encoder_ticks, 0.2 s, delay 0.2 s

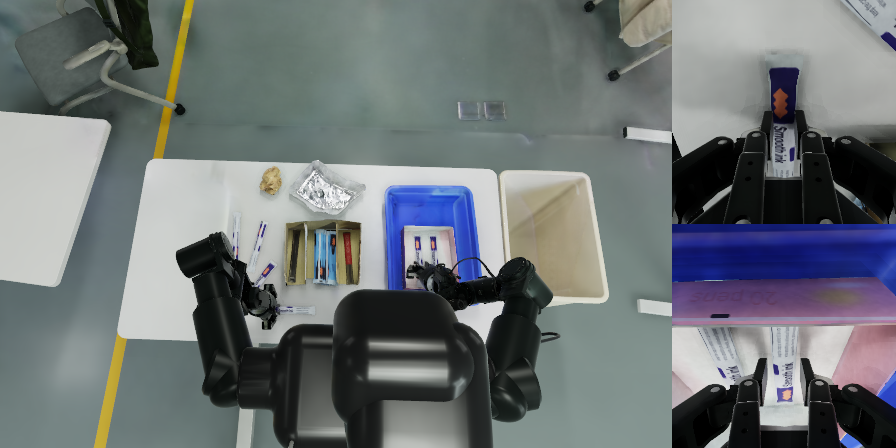R joints 56 -19 -37 79 -53 -25 -26, 322 -201 29, 49 11 -87, -6 99 9, 31. L joints -67 17 61 -90 113 0 14, 167 243 16, 1 -17 -99, 100 4 0, 20. Camera 34 57 1351, 30 1 -95, 4 -100 0
2685,1835,1627,2948,1442,1765,1748,31,1286,2236,2740,1021,3332,2050,2209,20

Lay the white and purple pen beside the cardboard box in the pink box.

2759,1775,1622,3079,1437,1760,1696,32,1186,2293,2759,881,3336,2024,2230,0
